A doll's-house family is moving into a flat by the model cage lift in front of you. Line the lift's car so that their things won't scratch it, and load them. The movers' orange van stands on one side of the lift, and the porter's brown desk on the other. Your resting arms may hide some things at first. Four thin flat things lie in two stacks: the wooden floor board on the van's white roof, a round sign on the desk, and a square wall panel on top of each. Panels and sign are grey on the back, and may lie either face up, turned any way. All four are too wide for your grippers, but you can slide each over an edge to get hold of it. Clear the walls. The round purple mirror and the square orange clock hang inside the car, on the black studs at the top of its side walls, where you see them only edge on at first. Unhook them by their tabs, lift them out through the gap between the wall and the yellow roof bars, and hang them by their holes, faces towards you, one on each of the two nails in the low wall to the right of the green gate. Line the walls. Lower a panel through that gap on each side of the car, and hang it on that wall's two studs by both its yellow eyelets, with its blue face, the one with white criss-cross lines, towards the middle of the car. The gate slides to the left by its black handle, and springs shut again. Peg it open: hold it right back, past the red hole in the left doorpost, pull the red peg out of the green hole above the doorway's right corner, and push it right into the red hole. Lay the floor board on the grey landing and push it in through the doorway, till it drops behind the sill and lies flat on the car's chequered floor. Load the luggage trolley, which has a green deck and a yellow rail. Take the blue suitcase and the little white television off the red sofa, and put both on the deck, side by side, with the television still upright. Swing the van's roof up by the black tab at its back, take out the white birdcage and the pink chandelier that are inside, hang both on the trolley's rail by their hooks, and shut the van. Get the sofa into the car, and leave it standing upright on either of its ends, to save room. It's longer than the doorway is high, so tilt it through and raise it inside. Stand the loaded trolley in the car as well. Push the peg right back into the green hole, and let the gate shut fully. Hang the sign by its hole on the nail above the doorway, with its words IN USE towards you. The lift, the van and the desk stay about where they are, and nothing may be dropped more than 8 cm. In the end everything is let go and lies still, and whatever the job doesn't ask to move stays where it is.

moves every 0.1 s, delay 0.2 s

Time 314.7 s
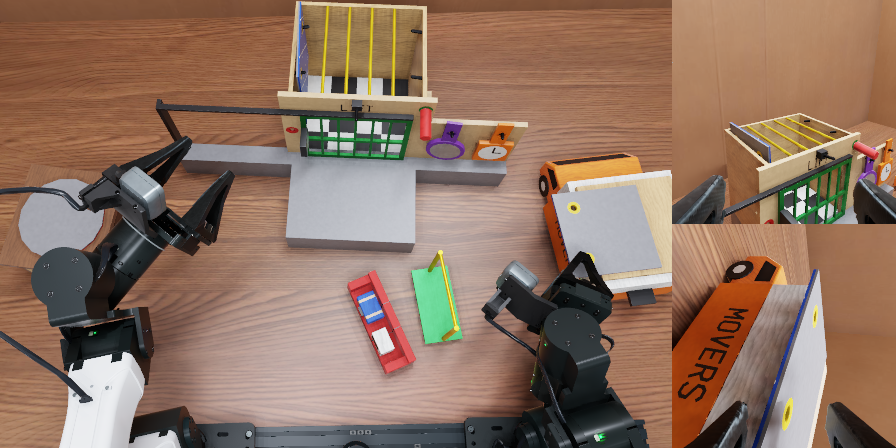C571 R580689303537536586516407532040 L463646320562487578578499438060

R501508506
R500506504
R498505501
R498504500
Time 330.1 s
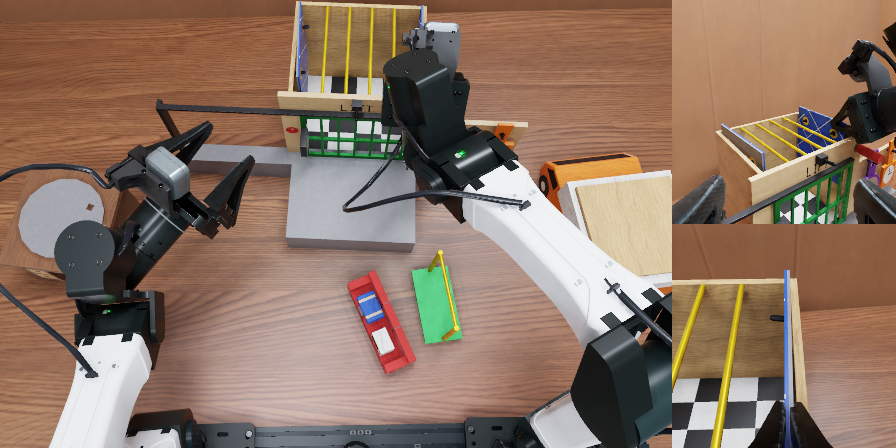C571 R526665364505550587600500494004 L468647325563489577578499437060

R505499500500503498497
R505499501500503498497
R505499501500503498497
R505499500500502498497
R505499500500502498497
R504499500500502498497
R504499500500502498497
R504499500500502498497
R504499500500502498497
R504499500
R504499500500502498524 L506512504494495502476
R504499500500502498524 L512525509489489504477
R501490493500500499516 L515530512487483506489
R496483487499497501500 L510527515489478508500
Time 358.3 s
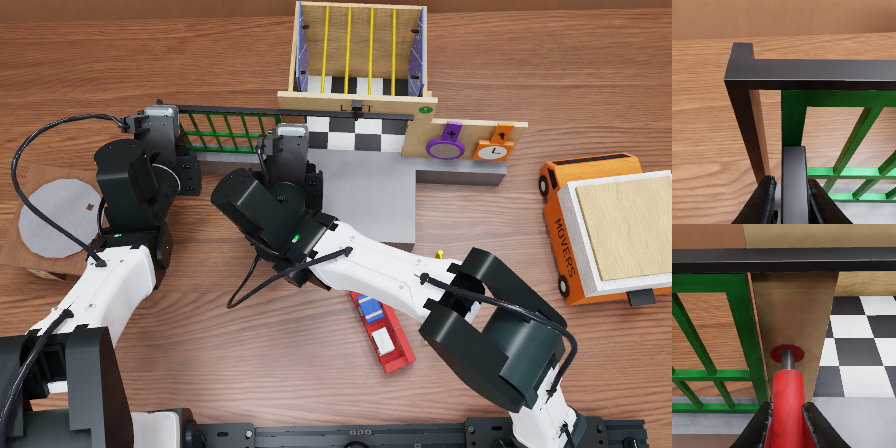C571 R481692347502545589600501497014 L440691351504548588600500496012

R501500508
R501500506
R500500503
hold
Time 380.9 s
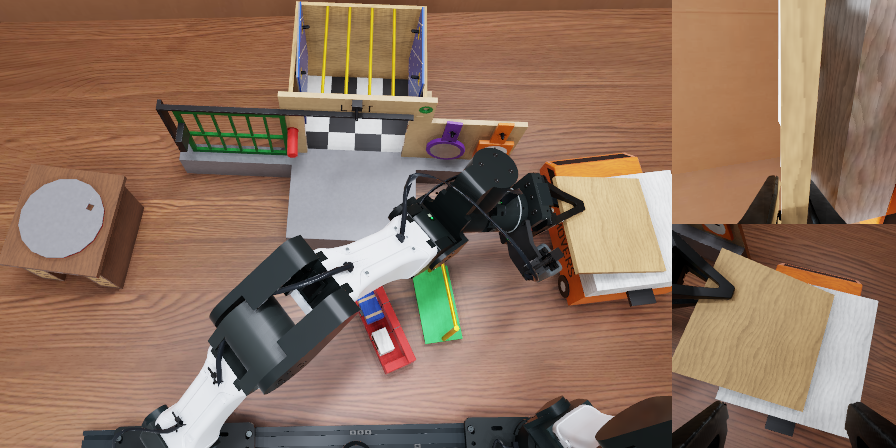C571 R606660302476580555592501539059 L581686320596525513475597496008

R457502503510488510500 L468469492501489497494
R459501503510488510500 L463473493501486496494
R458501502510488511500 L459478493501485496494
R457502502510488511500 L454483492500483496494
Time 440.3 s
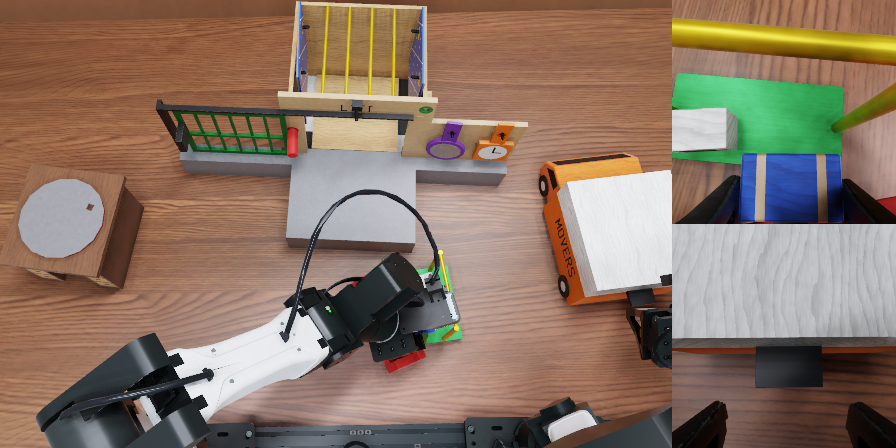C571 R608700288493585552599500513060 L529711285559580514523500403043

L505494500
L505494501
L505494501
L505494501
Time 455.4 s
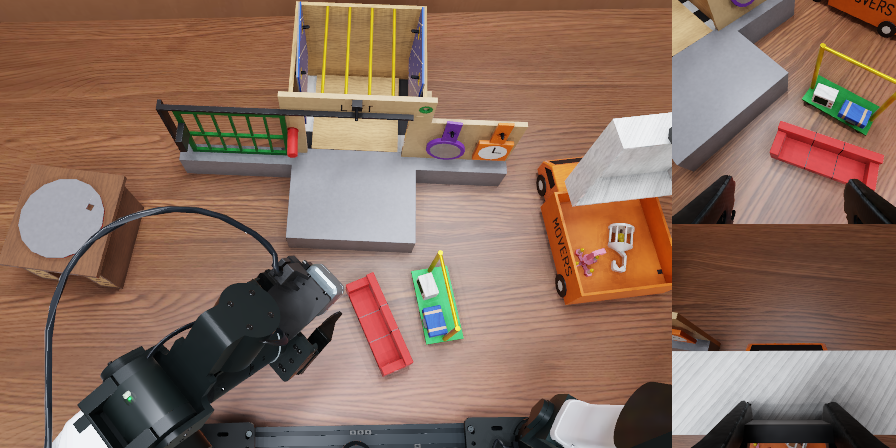C571 R601651332492579561599500513036 L495670285557564551567500426051

R501492514
R501493511
R502493508
R502493507
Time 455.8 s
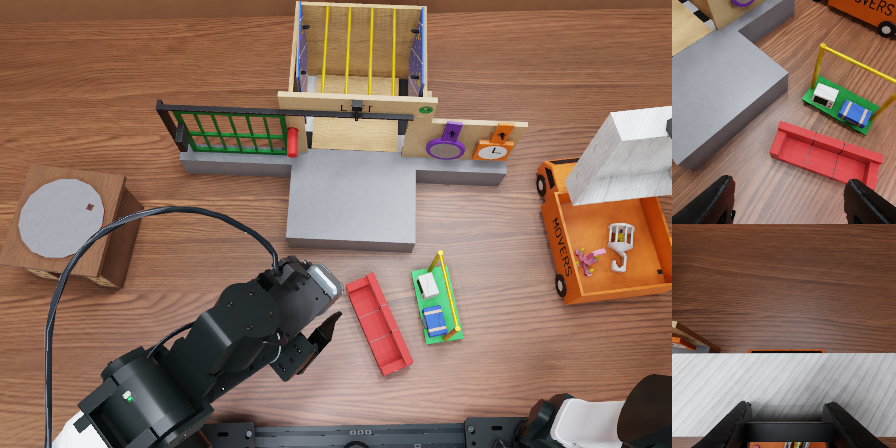C571 R601650335492579561599501513036 L495670285557564551567500426051

R502493507
R502493506
R502493506
R502493506
R502493506
R502493506
R502494504
R502494502
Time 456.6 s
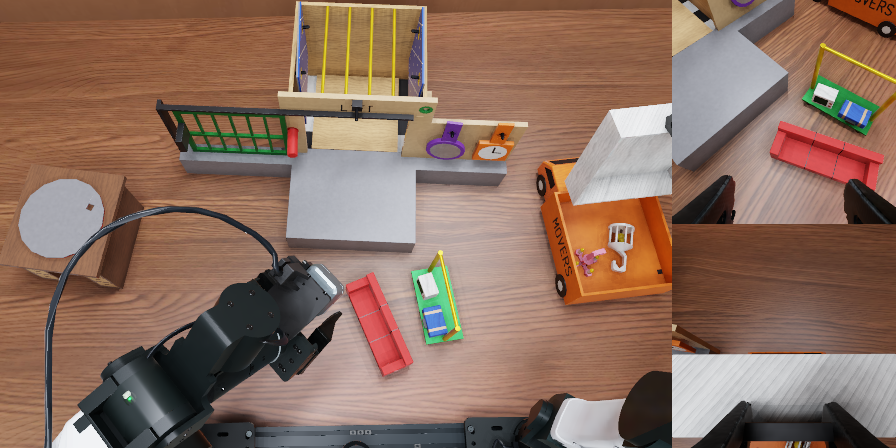C571 R601650336492579561599501513036 L495670285557564551567500426051

R502494501
R502494501
R502494501
R502494501
R502494501
R501494501
R501495501
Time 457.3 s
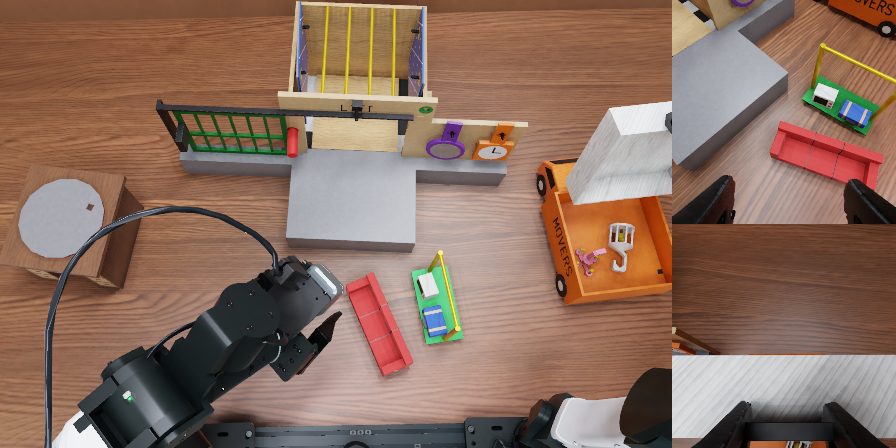C571 R601650336491579561599501513036 L495670285557564551567500426051

R501495500
R501495500
R500497500502500499520
R498500499502500499520
R497502497501500500510
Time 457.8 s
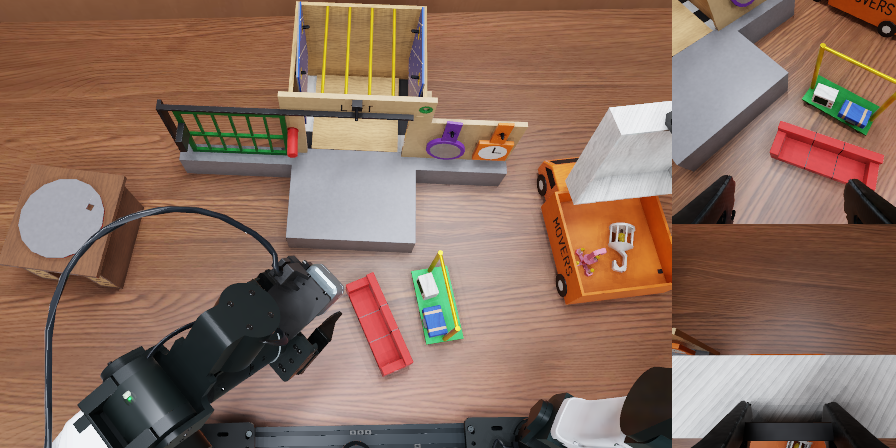C571 R601650337492578562599500513041 L495670285557564551567500426051

R495505494
R495495484497500502500
R496485475496500502500
R498480466499501501500
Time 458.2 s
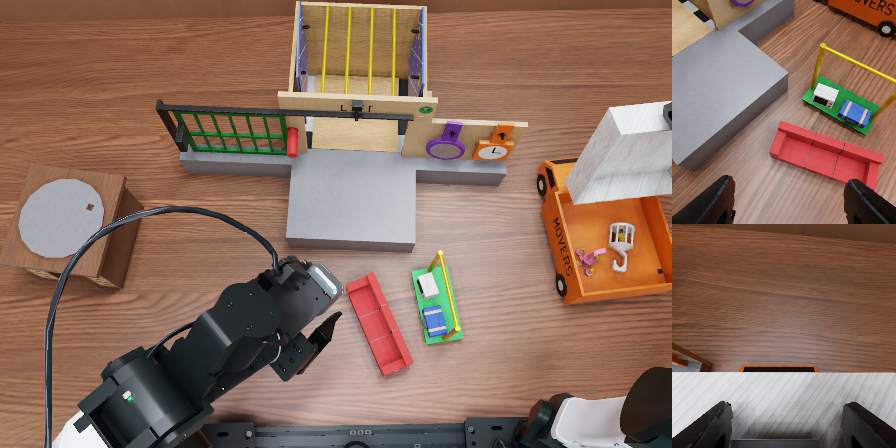C571 R602649338493577564599498513055 L495670285557564551567500426051

R501482463504502499500
R498501459505504499500
R494519457505504500500
R493528464503503502500
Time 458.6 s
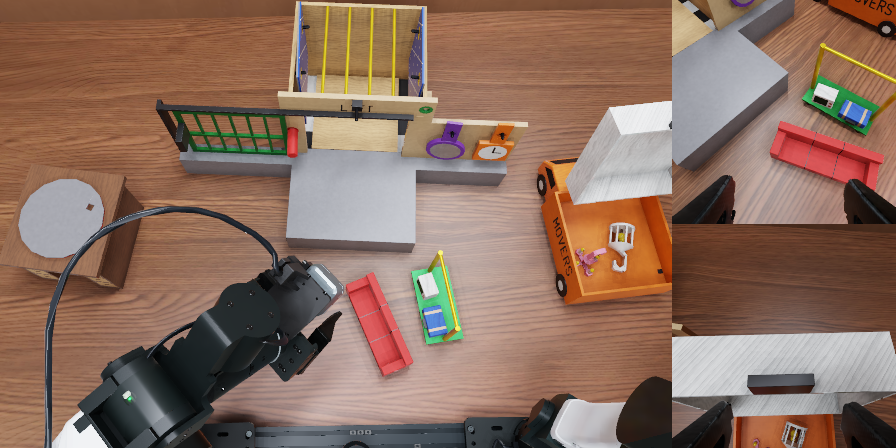C571 R603643330495576565600499510055 L495670285557564551567500426051

R494534465503504503500
R494536465504504502500
R492538461504505502500
R491527472502503502500
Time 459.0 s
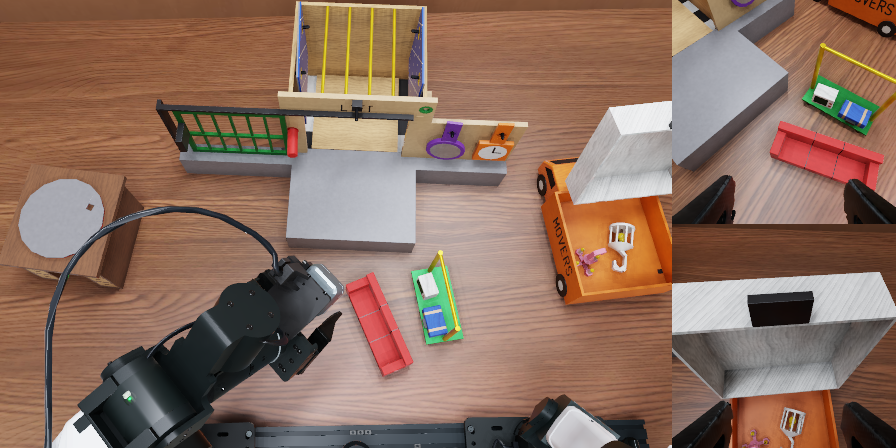C571 R603649319500571571600497503055 L495670285557564551567500426051

R492529473503503503500
R494533471504504503500
R493539465504505503500
R491531473503502502500
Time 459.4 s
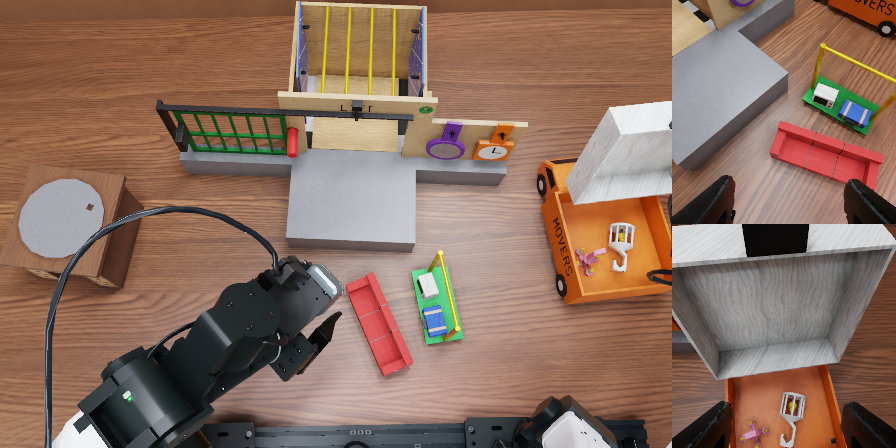C571 R603656310505566575600496496055 L495670285557564551567500426051

R491528478503501502500
R492527481503500503500
R492527481502501503500
R492524484502500502500
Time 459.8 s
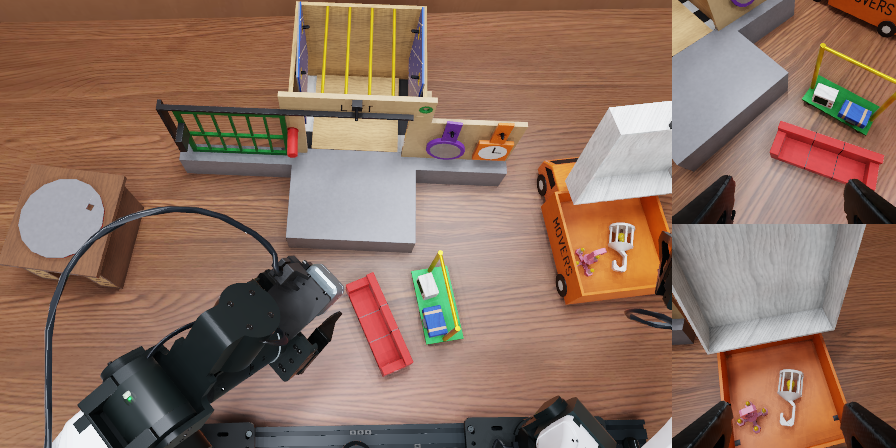C571 R603662303510562578599496490055 L495670285557564551567500426051

R492521487502499502500
R493520489
R493519490501499502500
R492519491
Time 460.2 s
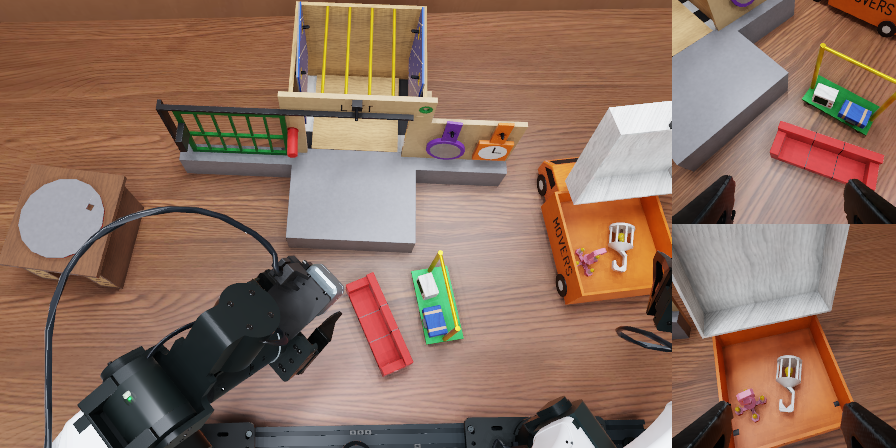C571 R602667298512559580599497487055 L495670285557564551567500426051

R492519491501500502500
R493519491
R493518492500499503500
R493515495500499503500
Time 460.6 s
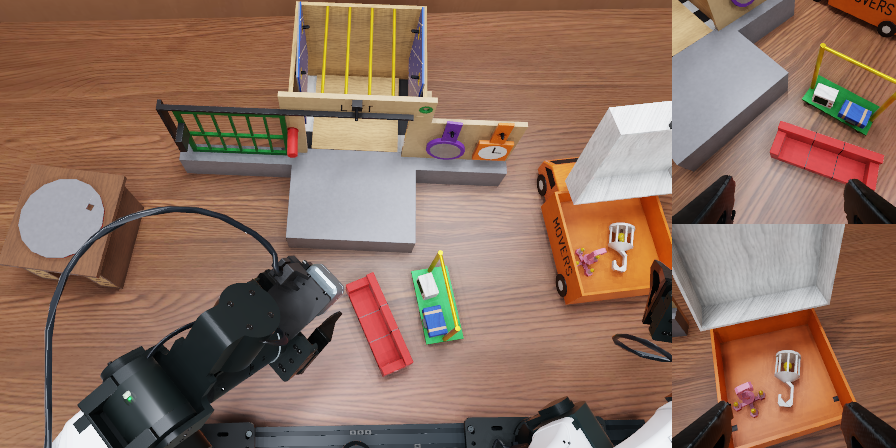C571 R602669295514557581599497485055 L495670285557564551567500426051

R492515496499498503500
R493515496499499504500
R493515496499499504500
R493515497499499504500
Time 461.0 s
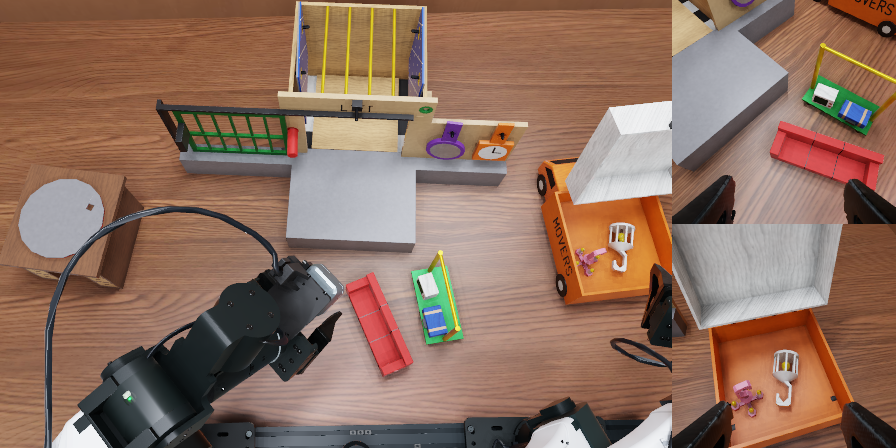C571 R602669294515555582599495485055 L495670285557564551567500426051

R493515497498499504500
R493516496498499504500
R493515496498499504500
R493515497498499504500
R493515497498500504500
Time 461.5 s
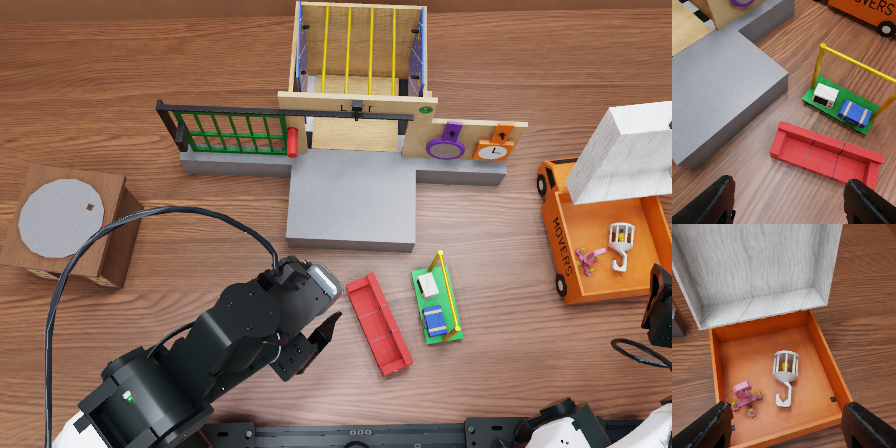C571 R602669294515555582599495486055 L495670285557564551567500426051

R494515497498500504500
R494515496498500504500
R495515496498500504500
R494515496498500504500
R494515496498500504500
R494515497498500504500
R494515497498500504500
R494515496498500504500
R494515496498500504500
R494515496498500504500
R494515496498500504500
R494515497498500504500
R494515497498500504500
R494515496498500504500
R494515496498500504500
R492521501492495503485
R489527505486490503485
R489531507480487502492
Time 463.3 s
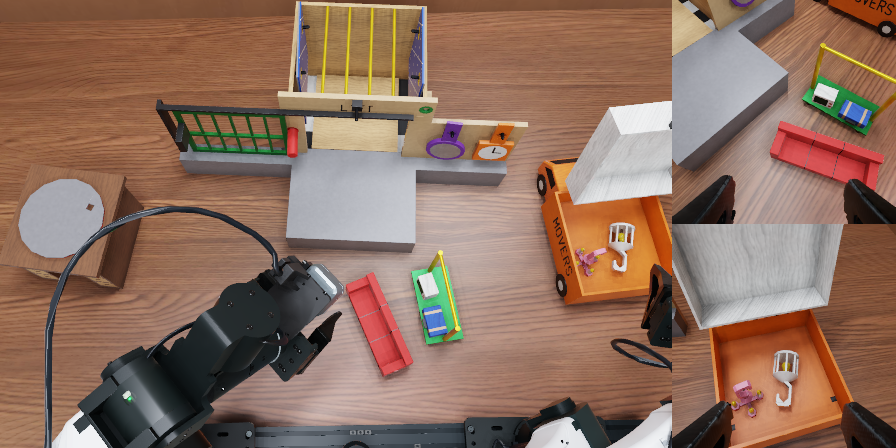C571 R602669295514555582599495486051 L495670285557564551567500426051

R492527507479486498500
R493523507479485495500
R494523506478485495500
R494523505478485495500
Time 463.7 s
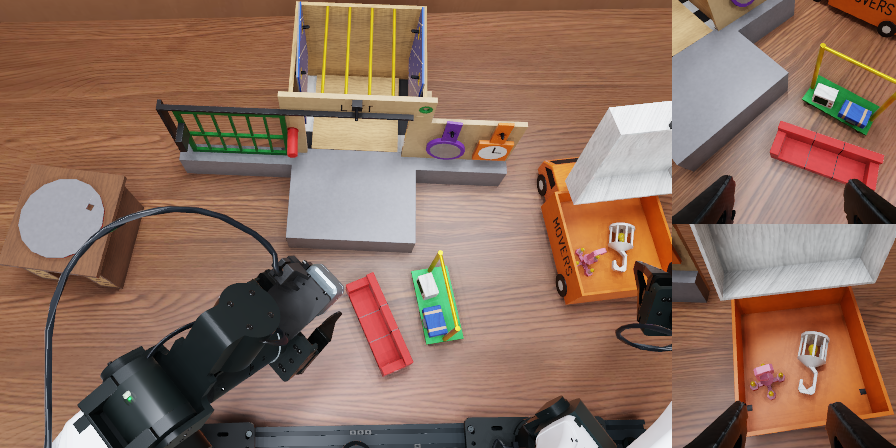C571 R599676298501567574600499499040 L495670285557564551567500426051

R495523504478485495500
R495522504480486494500
R496521504482487495500
R496516499486491496500
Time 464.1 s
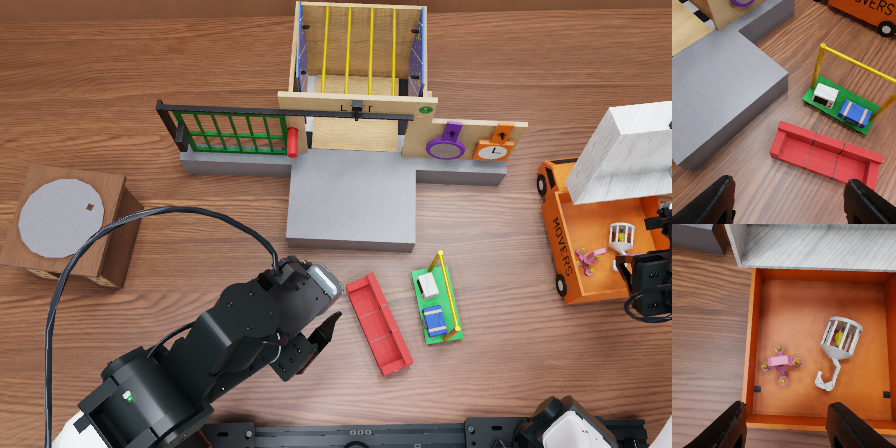C571 R596682302489582556599501517040 L495670285557564551567500426051

R498514497491494496500
R498513497494496497500
R497513498495497498500
R497512496496498499500
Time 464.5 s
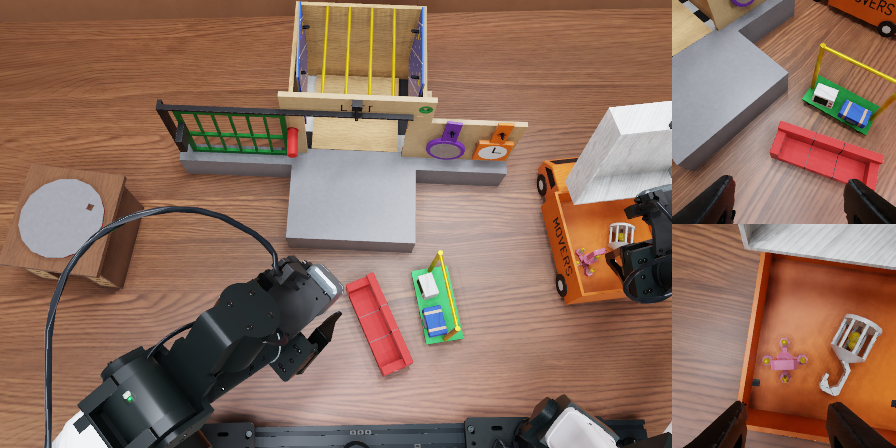C571 R595687305487590543596501528040 L495670285557564551567500426051

R496512495497499499500
R495514495497499500500
R493518494496499501500
R492521492495499502500
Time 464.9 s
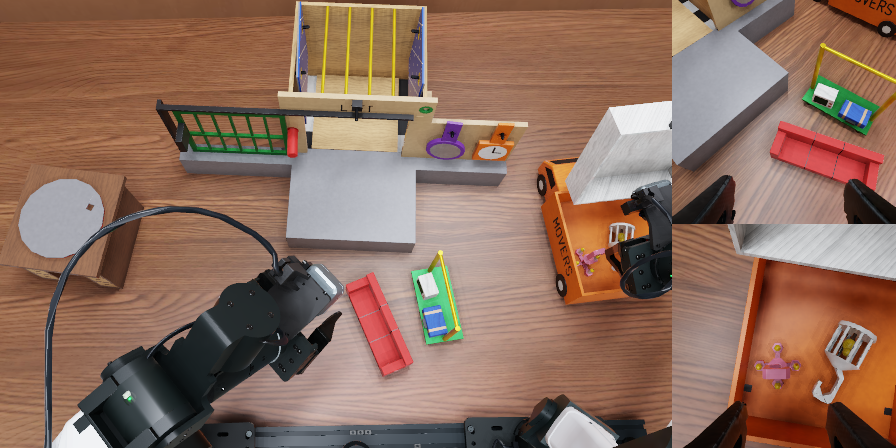C571 R596688307489590543595498530040 L495670285557564551567500426051

R492520490494500503500
R493517489494500503500
R493515489494501502500
R493515489494501502500
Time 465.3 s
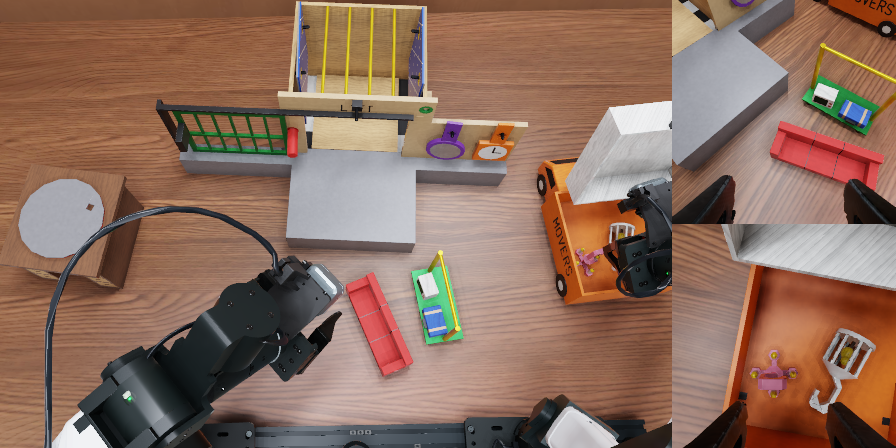C571 R596689308489589543595497531040 L495670285557564551567500426051

R493514489495500502500
R493514489495500502500
R493514489495500502500
R493514489495500502500
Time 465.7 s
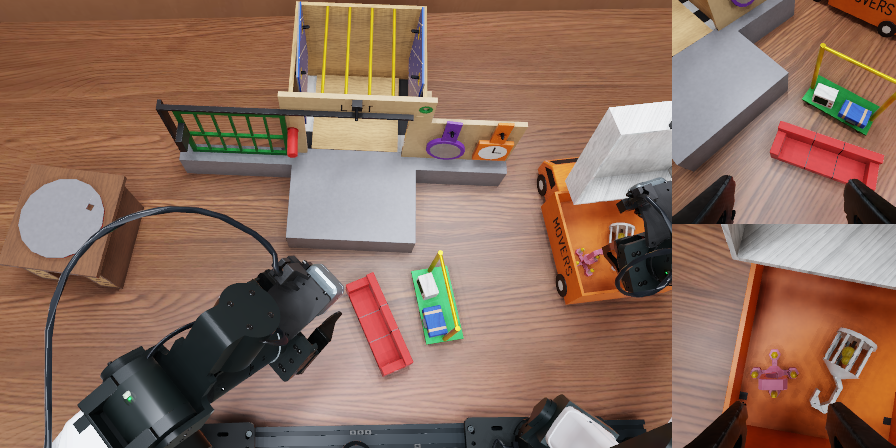C571 R596690308489590543595497531040 L495670285557564551567500426051

R493514489495500502500
R493514489495500502500
R495510491496500502500
R497505495
R498503497
R498503497
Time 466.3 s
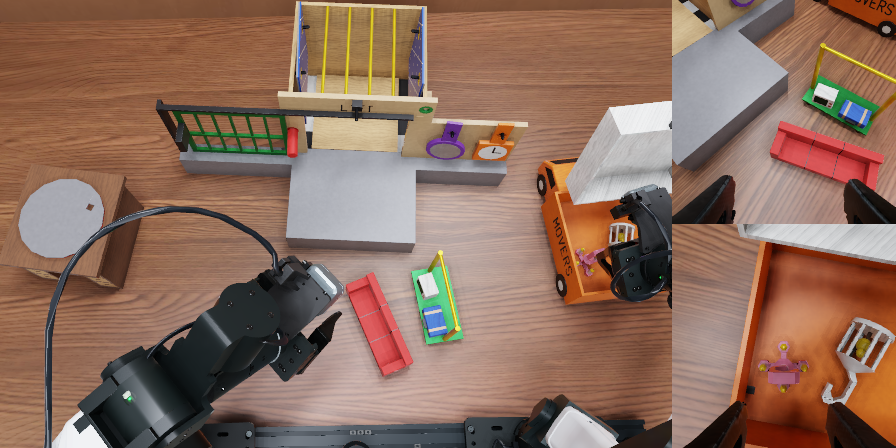C571 R595692307488591540595499531040 L495670285557564551567500426051

R498502496
R498503496
R498502497
R498503497
R498502497
R498502497
R498502497
R498502497
R498502497
R498502497
R499502498
R499501498
hold
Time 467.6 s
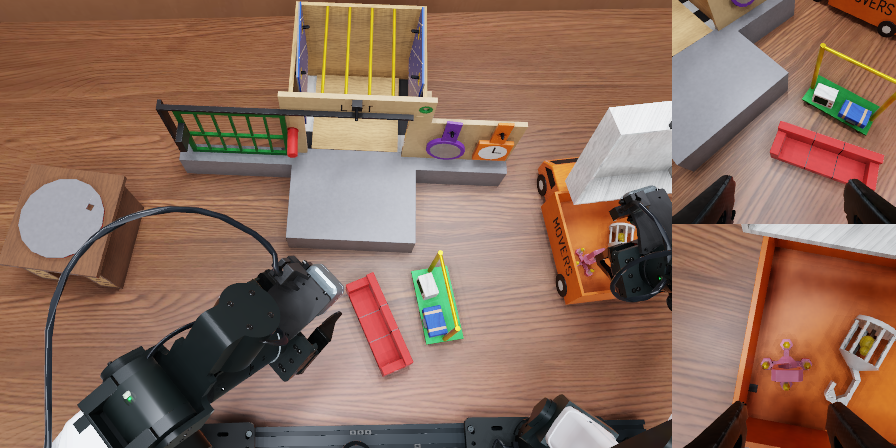C571 R594693306487591539595500531040 L495670285557564551567500426051

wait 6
R500504502500500499495
R500507505500500499495
R500510507
R500511508
R500513507
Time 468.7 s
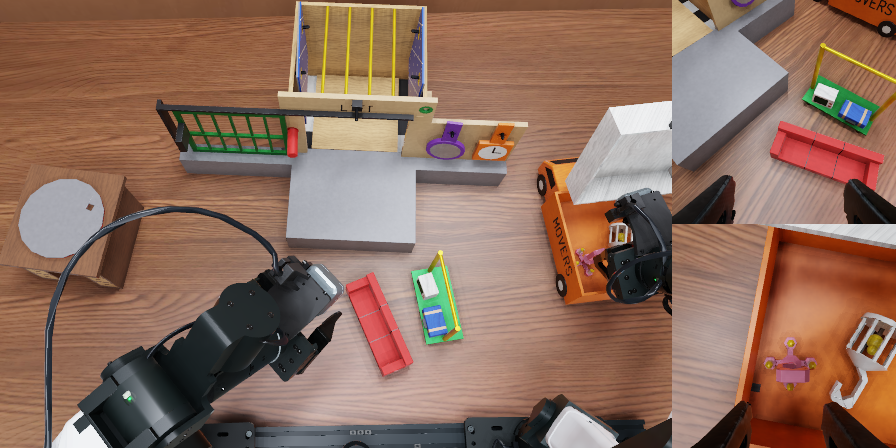C571 R594694306487591539595500531036 L495670285557564551567500426051

R500512506
R500510505
R500510505
R500509506
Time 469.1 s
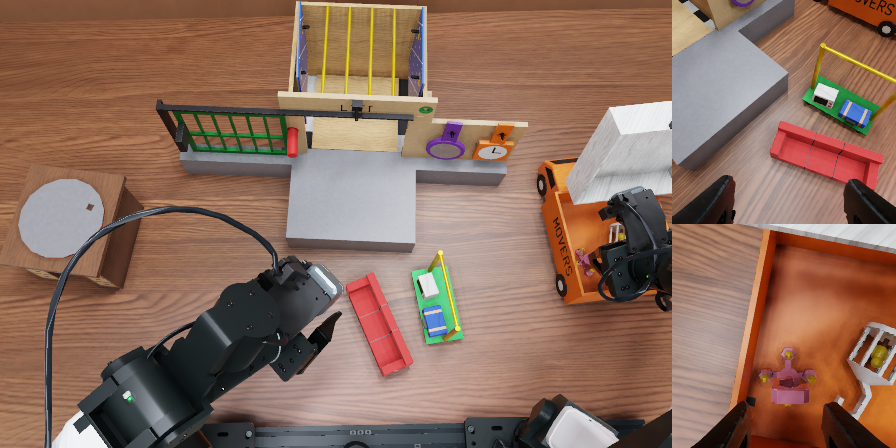C571 R593698308488591539595499532036 L495670285557564551567500426051

R500510506
R500507505
R500505503
R501503503
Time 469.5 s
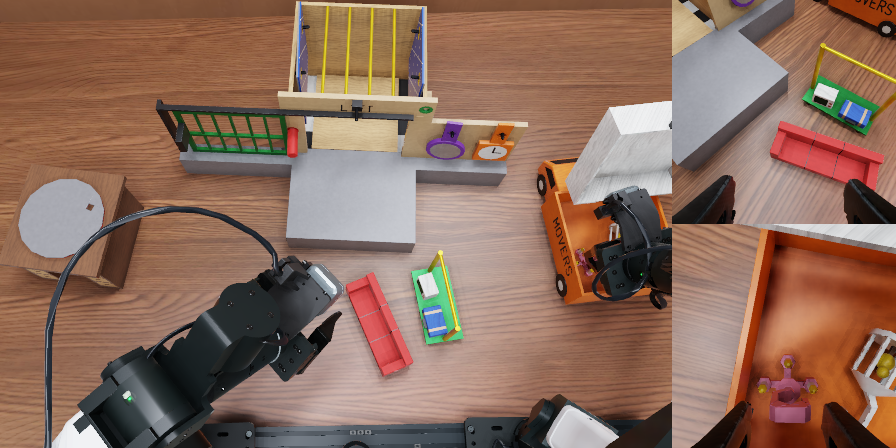C571 R593700309488591539595499531036 L495670285557564551567500426051

R501503502
R501502502
R501502503
R501502503
R501502503
R501502503
R501502503
R501502503
R501501502
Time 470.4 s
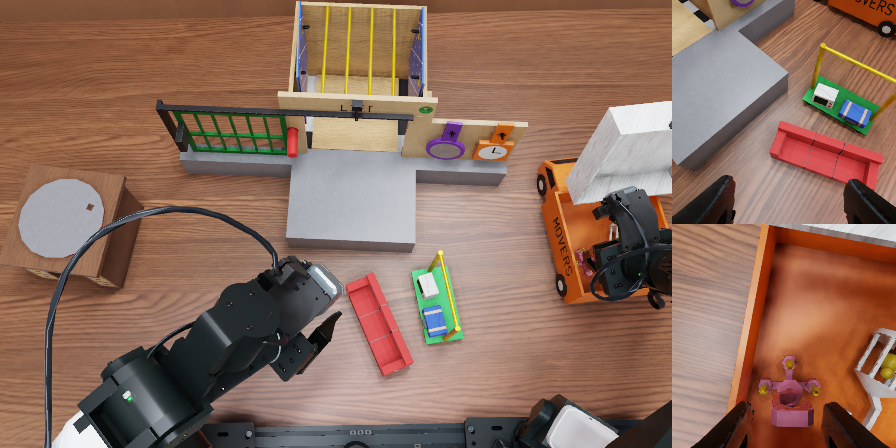C571 R593701309488591539595500531036 L495670285557564551567500426051

hold
hold
hold
hold
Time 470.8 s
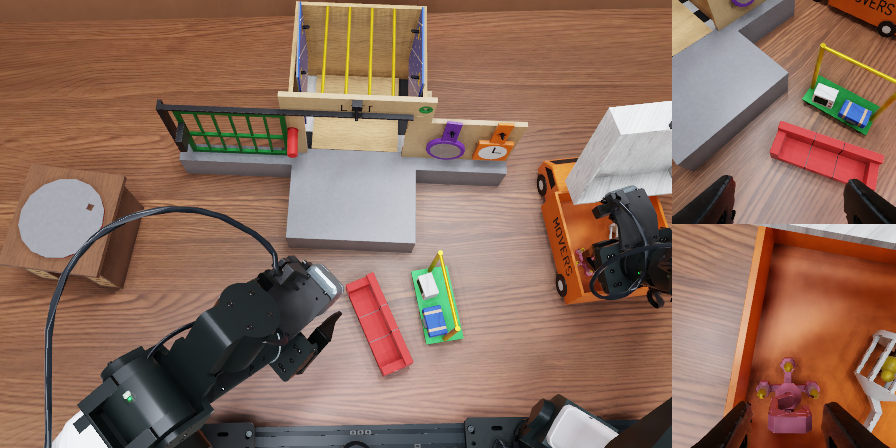C571 R593701309487591538595500531036 L495670285557564551567500426051

R501499501501500500476
R501499501501500500476
R500499501500500500489
R500499500500500500495
R500499500500500500495
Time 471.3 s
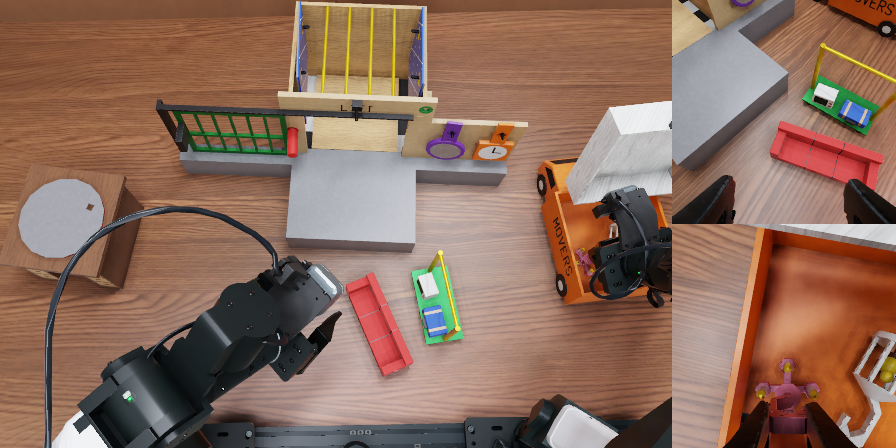C571 R593701310488591539595500531018 L495670285557564551567500426051

R500499500500500500495
R500499500500500500505
R500499500
R500485500
R500471500
R502456504
R505446509506500498500
R492452503510501495500
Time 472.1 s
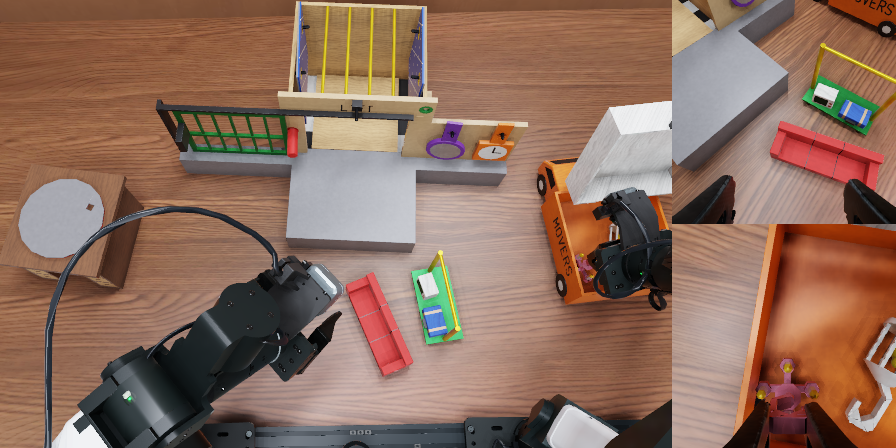C571 R592700307485593534595504530018 L495670285557564551567500426051

R479462497513502494500
R474472493512503495500
R470486488509504497500
R467495488507504498500
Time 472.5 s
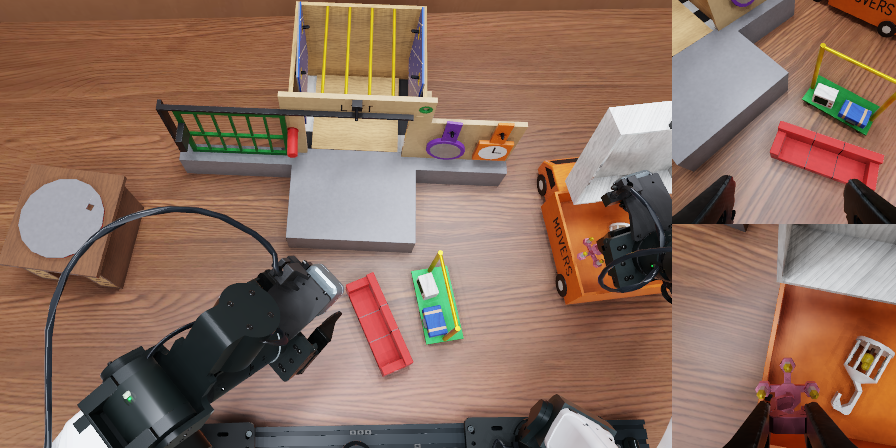C571 R590686309489591541595497531018 L495670285557564551567500426051

R463495487507504497500
R476495490505505498500
R479491494503505499500
R476489497502504499500
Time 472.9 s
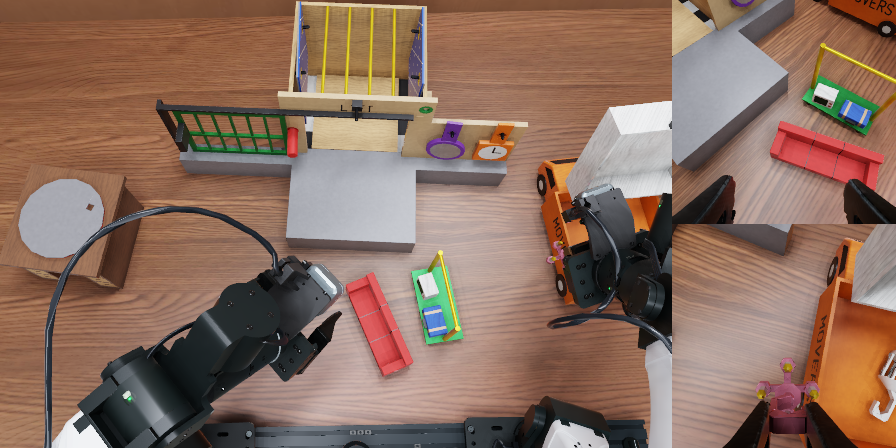C571 R575681304491586551594490533018 L495670285557564551567500426051

R468484497502501499500
R479483498503503499500
R481476502503505500500
R477472503503505501500
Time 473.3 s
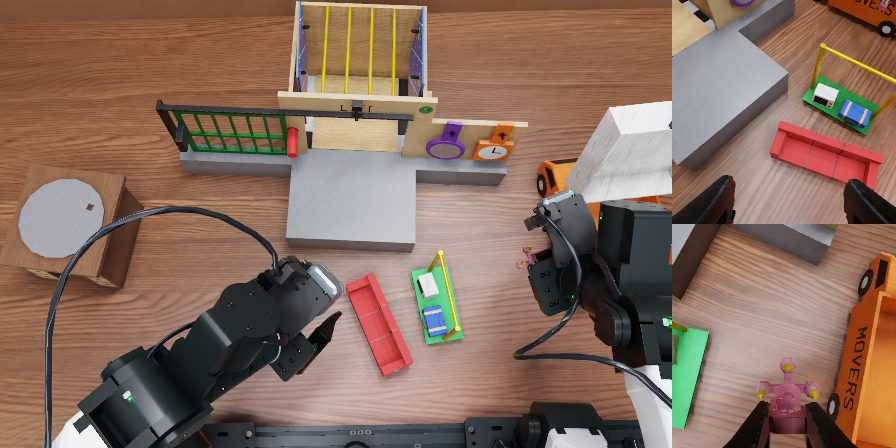C571 R565680303490586550593489536018 L495670285557564551567500426051

R469469504502503502500
R479476504502505502500
R478477504501507503500
R474478502498508504500
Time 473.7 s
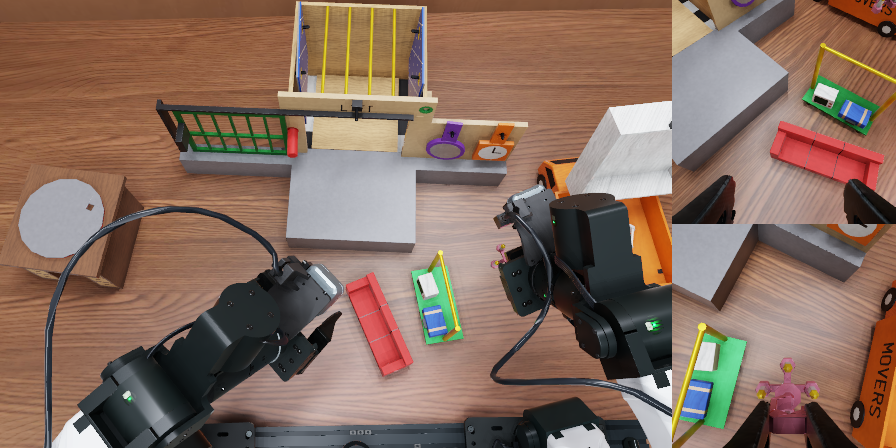C571 R555675302488586549591490539018 L495670285557564551567500426051

R466474502498509506500
R476478504500509506500
R475481503499511507500
R471482500497511508500
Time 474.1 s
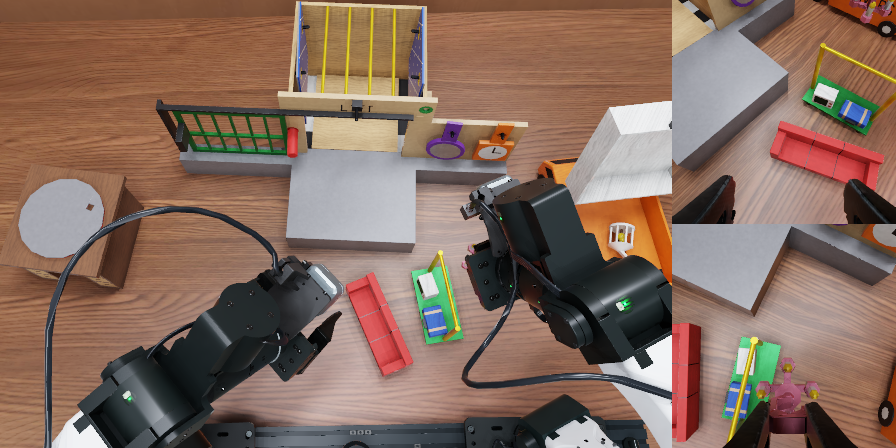C571 R543670301486589544592495538018 L495670285557564551567500426051

R462481500496511509500
R473484501498511507500
R479499501499511505500
R482514500500511503500
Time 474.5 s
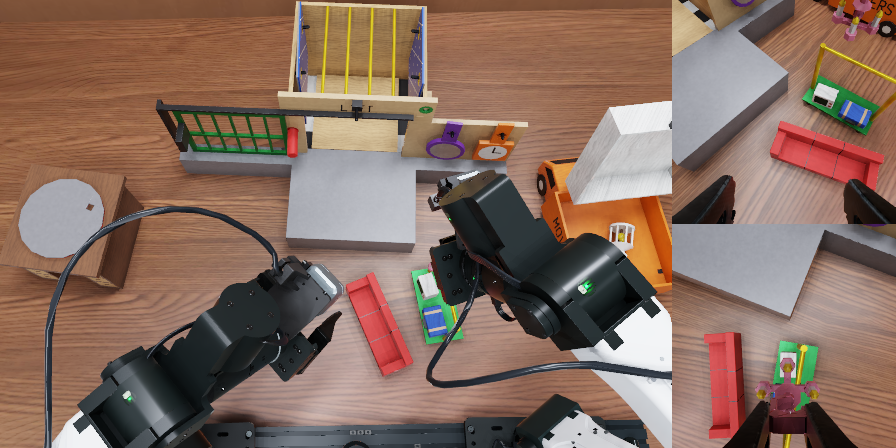C571 R532667300484591539594503533018 L495670285557564551567500426051

R480524500500511502500
R489537498499511498500
R497542498500510496500
R503541499501509495500
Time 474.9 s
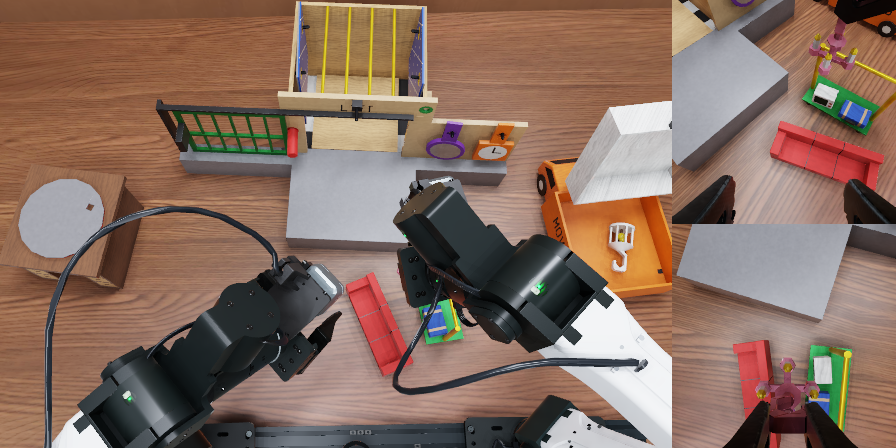C571 R523672299483591538596508526018 L495670285557564551567500426051

R505529500501507496500
R505524501502506496500
R504521502503505496500
R505522501502504496500
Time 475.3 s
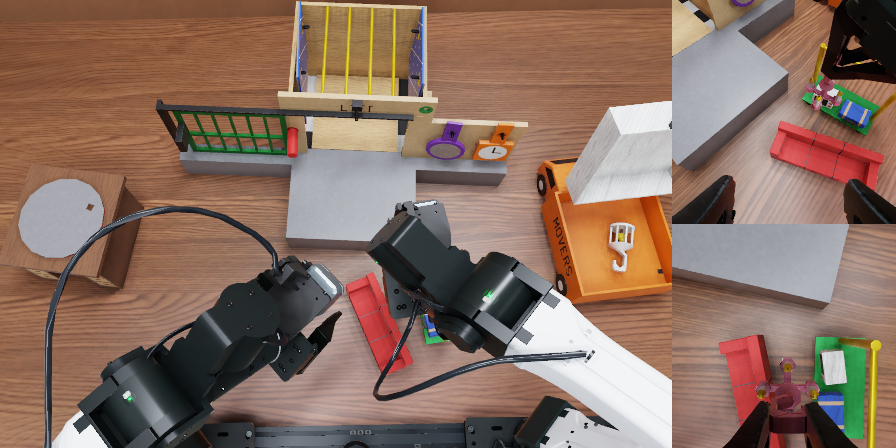C571 R522685297488592538598505519018 L495670285557564551567500426051

R506516502502504496500
R510510503502503497500
R512505504502502498500
R513504504502502498500
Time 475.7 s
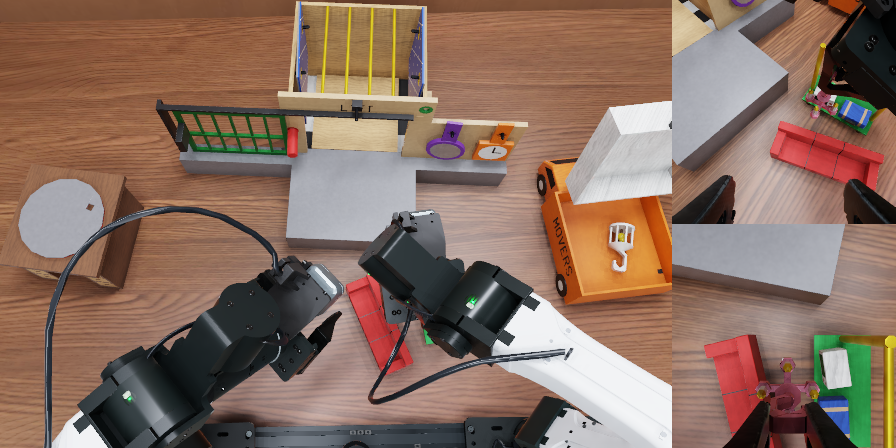C571 R523691297491592538599502517018 L495670285557564551567500426051

R510500504
R511497505503501499500
R512496506503500500500
R514496506503500500500
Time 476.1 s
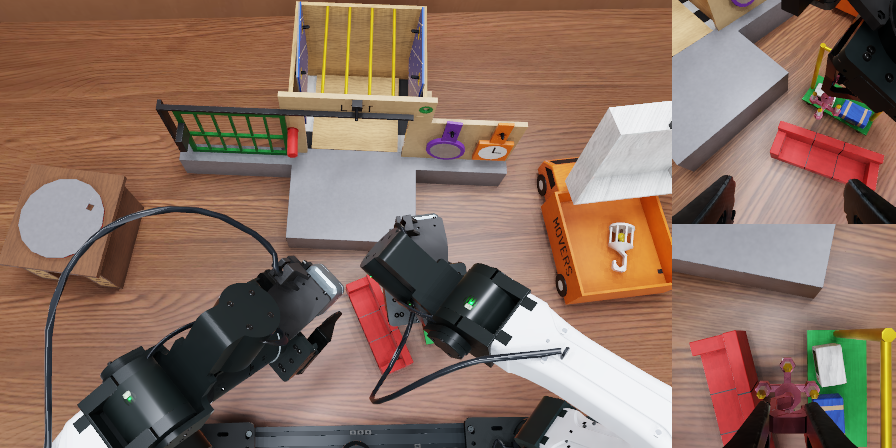C571 R524693297493592538599501516018 L495670285557564551567500426051

R514497505
R509497503
R506498503
R504498502
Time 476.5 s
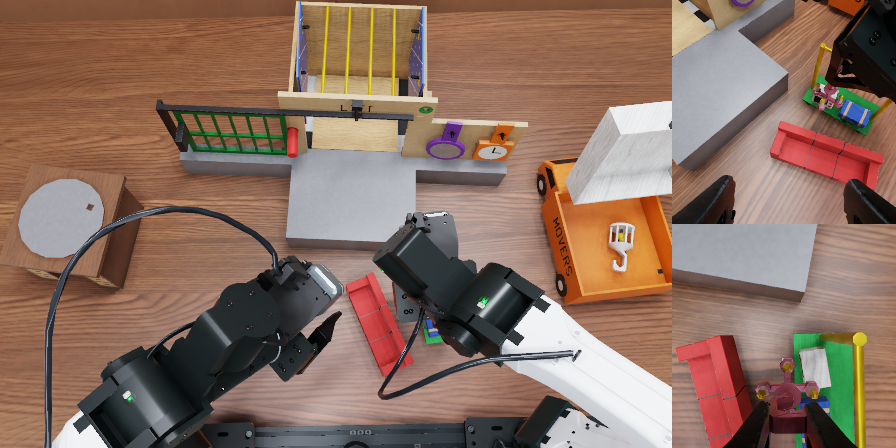C571 R527693298494592539599501514018 L495670285557564551567500426051

R504498502
R503497502
R504497502
R503497502
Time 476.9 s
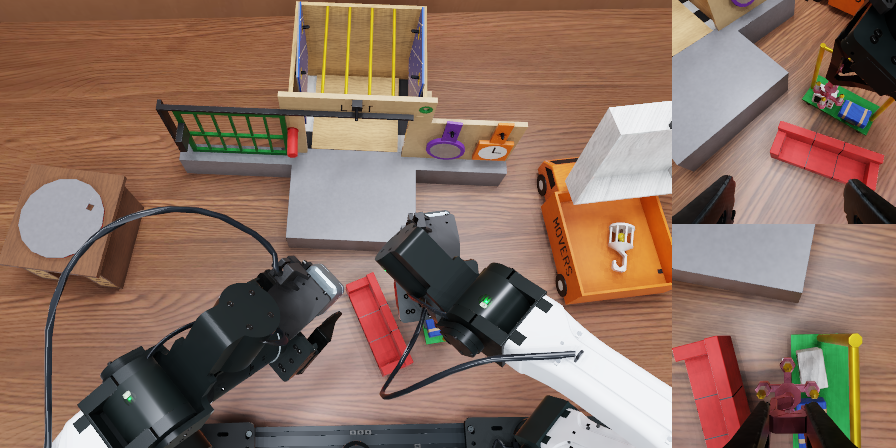C571 R528693298494592539599500515018 L495670285557564551567500426051

R503497502
R503497502
R503497502
R503497502
R503498501
R502499501
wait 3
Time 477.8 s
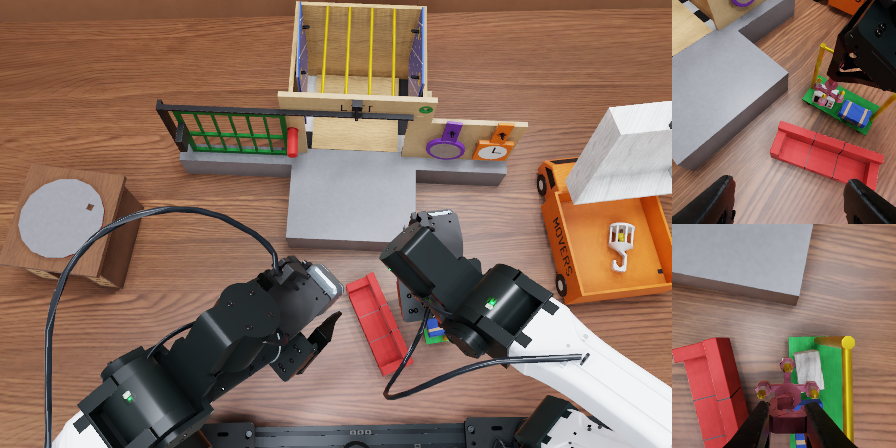C571 R528692298493591540599501515018 L495670285557564551567500426051

R504500501
R508500502
R511500502500499499500
R511499502
R509500502500497499500
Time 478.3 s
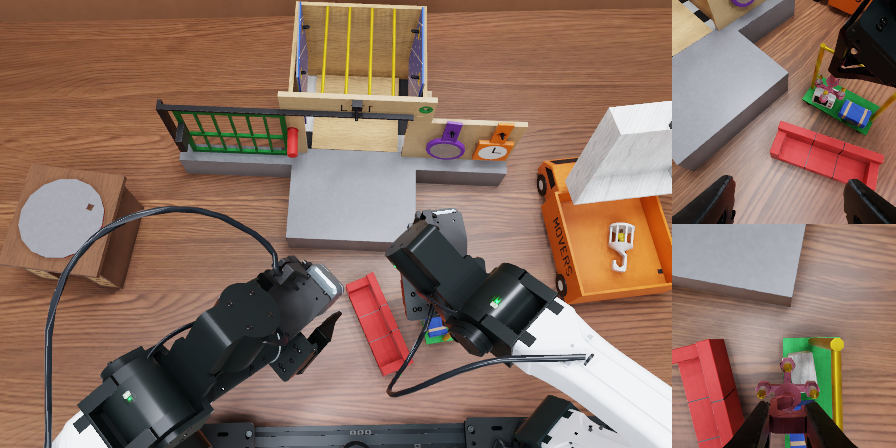C571 R530692299494591540599500515018 L495670285557564551567500426051

R509500501
R507500500
R506500501
R507500501
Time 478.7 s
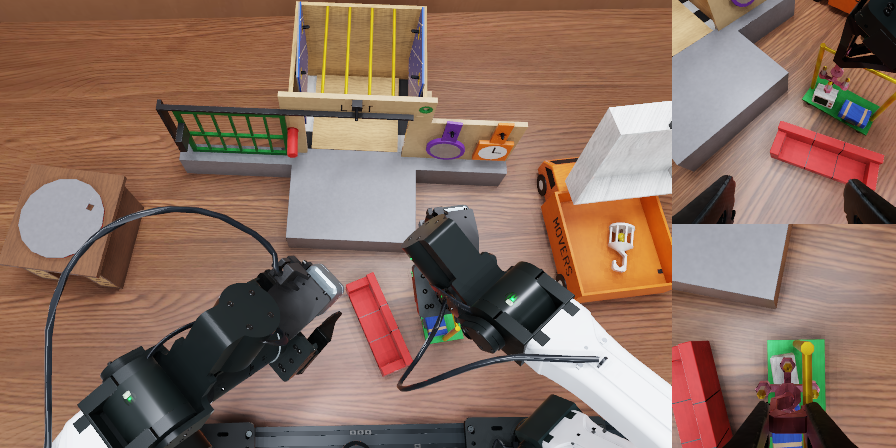C571 R534692300494591540599500516018 L495670285557564551567500426051

R507501501500498500500
R503500500
hold
hold
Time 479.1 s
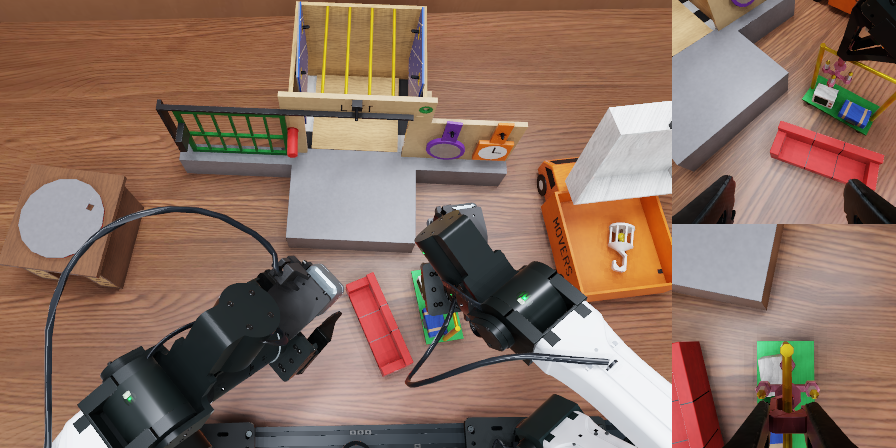C571 R536692300494591540599500516018 L495670285557564551567500426051

hold
R500504499498499499500
R500507499497500498500
R500508499497500498500
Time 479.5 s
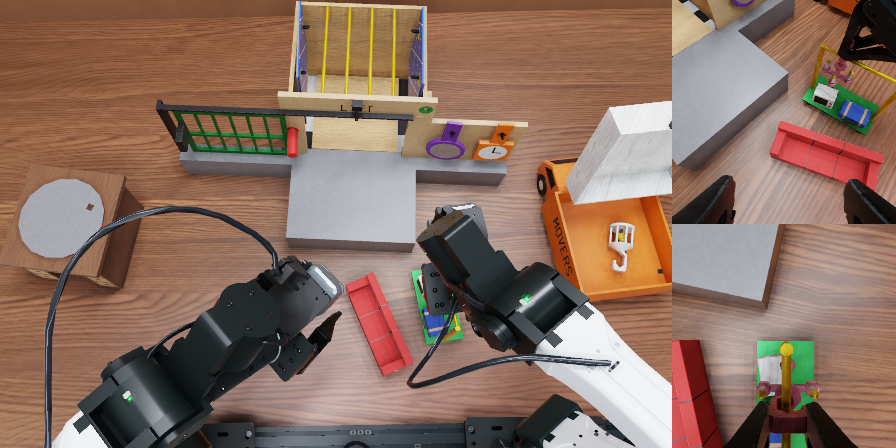C571 R536692300493591540598500518018 L495670285557564551567500426051

R500510499496500497500
R500511499496500497500
R500511499496500497500
R500508499497500498500
